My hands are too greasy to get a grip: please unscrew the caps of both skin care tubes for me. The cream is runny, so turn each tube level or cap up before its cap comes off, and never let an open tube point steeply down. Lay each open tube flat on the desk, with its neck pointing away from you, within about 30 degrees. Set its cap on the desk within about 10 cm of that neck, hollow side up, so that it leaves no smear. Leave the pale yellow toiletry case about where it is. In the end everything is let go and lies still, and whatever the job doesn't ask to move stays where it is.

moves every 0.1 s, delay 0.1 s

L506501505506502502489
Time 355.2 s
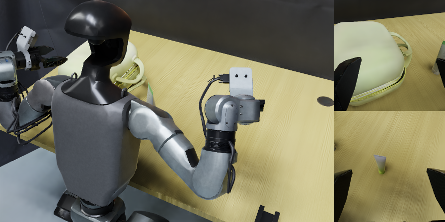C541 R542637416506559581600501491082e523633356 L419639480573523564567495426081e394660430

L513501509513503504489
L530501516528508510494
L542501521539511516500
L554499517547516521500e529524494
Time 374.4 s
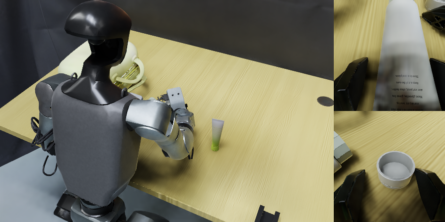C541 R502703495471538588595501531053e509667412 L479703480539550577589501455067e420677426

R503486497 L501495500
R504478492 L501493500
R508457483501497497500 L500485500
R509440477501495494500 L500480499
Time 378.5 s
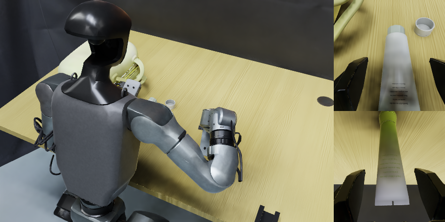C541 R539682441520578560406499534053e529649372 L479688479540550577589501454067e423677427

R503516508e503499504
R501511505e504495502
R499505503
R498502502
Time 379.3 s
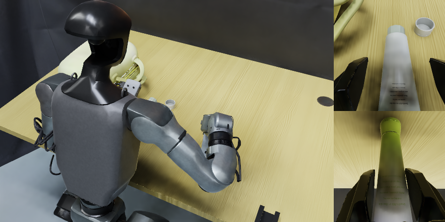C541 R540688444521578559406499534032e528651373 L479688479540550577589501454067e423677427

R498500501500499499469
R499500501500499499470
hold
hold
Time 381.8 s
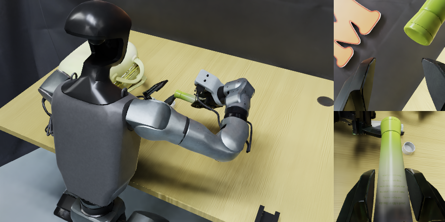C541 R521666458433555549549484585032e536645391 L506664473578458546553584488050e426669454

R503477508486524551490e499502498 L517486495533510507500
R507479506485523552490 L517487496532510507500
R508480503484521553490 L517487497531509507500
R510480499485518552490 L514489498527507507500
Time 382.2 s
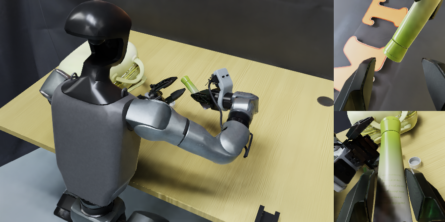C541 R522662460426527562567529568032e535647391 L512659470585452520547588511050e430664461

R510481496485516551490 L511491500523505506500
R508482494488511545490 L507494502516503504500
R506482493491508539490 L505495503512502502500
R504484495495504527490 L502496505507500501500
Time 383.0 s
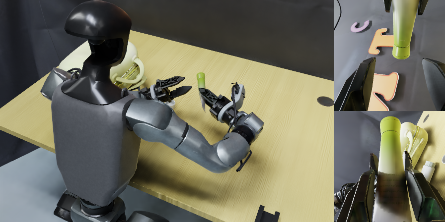C541 R526657457438491578529589534032e533650387 L517656468590457496542585533050e433657466

R501491501504500502490 L500495506502498499500
R501491501503500502490 L500495506
R501492501503500502490 L499496505
R501493501503500501490 L499497503
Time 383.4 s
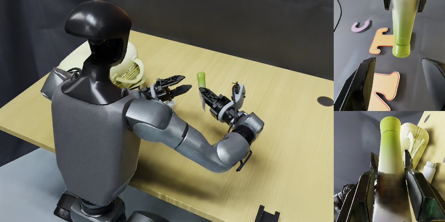C541 R526657457438490578528590534032e533650387 L518655469590457496542584534050e433657466

R501495500 L500499502
R500497500
hold
hold
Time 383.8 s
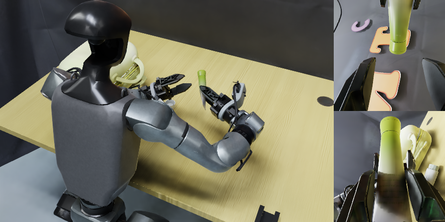C541 R526655458438488578528589536032e533650387 L517655470590456497542584535050e433657466

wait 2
L504498499500501499500
L508496500499501498500
L516492501499501497500
L522490503498501496500
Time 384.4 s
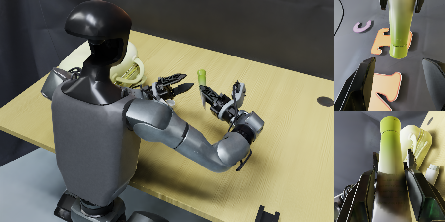C541 R526655458438488577528589536032e533650387 L519654469589455495544583535050e436657466

L523490505498500497500
L520492504
L513494504
L509497504
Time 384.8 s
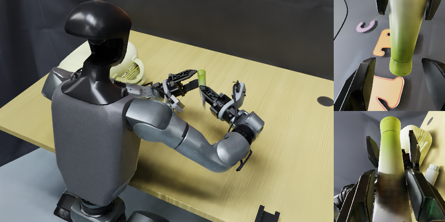C541 R526655458438488577528589536032e533650387 L527650469587451494548581533050e444656465

L504499502
L502500502
L501500500499500500460
L501499500499500500460
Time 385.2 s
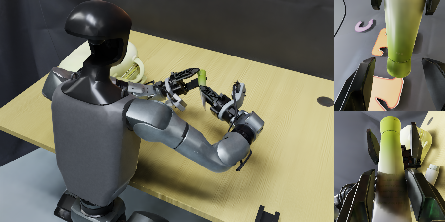C541 R526655457438488577528589536032e533650387 L529649470588452495547582534042e445655465

L500500501499500500464
L501500501499500500476
L501500500499500500476
L500500501500499500476
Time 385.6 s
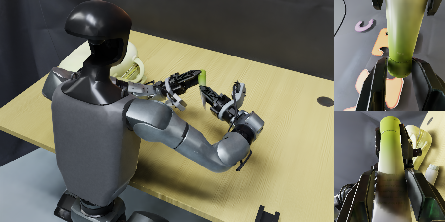C541 R526655458438488578528589536032e533650387 L529649470587452495547582533024e445655465

hold
hold
hold
hold
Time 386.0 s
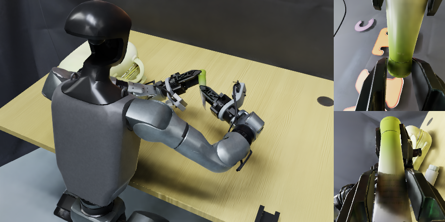C541 R526655458438488578528589537032e533650387 L529649470587452495547582533024e445655465

R500500500500501498490 L500501500500499502490
R500501500500502496490 L500501501500499504490
R500501501500505489490 L501501499499498508490
R500501501500507483490 L501501500499496511490
R500500501501508479490 L500500500500495512490
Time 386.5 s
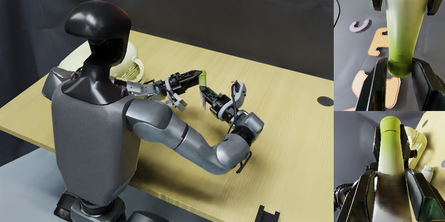C541 R526656457440493580536586535032e532651385 L529650469591458498541585533024e443655466

R500500502502508479490 L500500500500495512490
R501499502502508479490 L500499501500495513490
R501498502502508478490 L500499501500495513490
R501499501502508478490 L500500500500495513490
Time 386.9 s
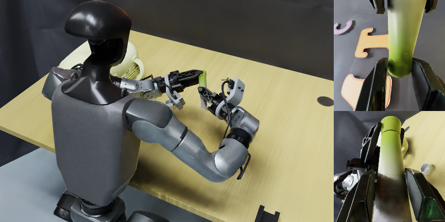C541 R526656458448505585559574531032e531651380 L529650470596472504525591535024e440653468

R502499501502508478490 L500500500500495513490
R502499501502508478490 L500500501500495513490
R502498501502508478490 L499500502500495513490
R502498501502508478490 L499500503500495513490
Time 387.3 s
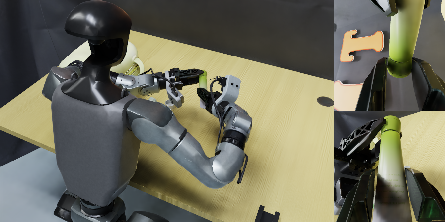C541 R527657458460516590579557525032e530650375 L529650470599489510507593535024e438650470

R502498501502508478490 L499500503501495513490
R503498502502507482490 L499500502501496510490
R502497502503505487490 L499500501501498507490
R502497501502503493490 L499500501500499503490
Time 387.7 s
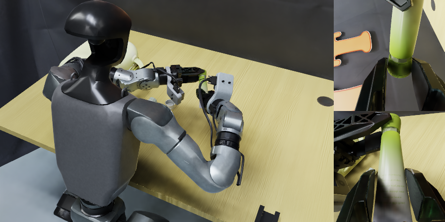C541 R527657458472524593591537518032e528650372 L529650471599503515492593535024e439646471

R502497500502501496490
R502497500
R502497501
R502497501
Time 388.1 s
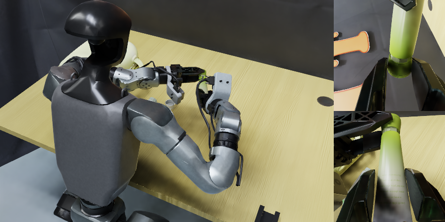C541 R527657458474525593592534517032e528650372 L529650471599505516490593534024e439646471

R502497501
R502498501
R501498501 L500500502
R501498500
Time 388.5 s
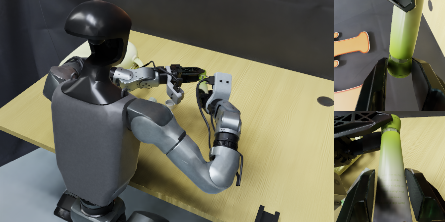C541 R528657458474524593593533518032e528650372 L529650471599504516490593534024e439646471

hold
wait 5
R500501499 L499500502
L499499503
R500501497 L500498505
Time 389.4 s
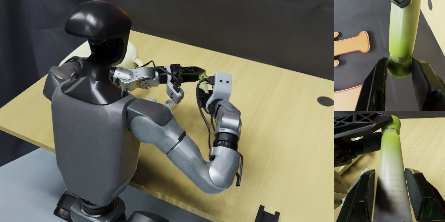C541 R528657458474524594593533518032e528650372 L529650471599505516490593535024e438646472

R501502495 L500497506
R501503495 L500497507
R501502496 L500497507
R501509496497504499490 L500501501494500499490
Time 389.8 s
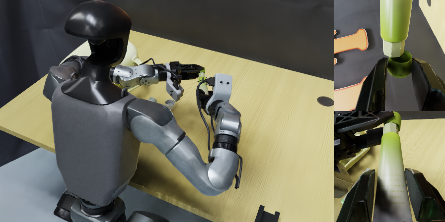C541 R527656456473522594593533519032e527651370 L529650474598506517488593535023e438645472

R499517496494506498490 L499503498488498497490
R499529496491512495490 L496514497474494495490
R498540496488516493490 L494521494462492493490
R498548496486517492490 L492525495455489492490
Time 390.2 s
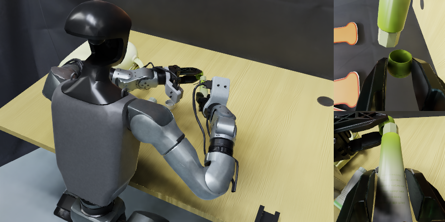C541 R528660456484526595595530508032e524652369 L527656475597509521488598514023e437649470

R500550497486517491490 L492525496453488491490
R500552497486516491490 L492526497452487491490
R499553497487515492490 L493526497452487491490
R495549496487515492490 L492526497452487491490
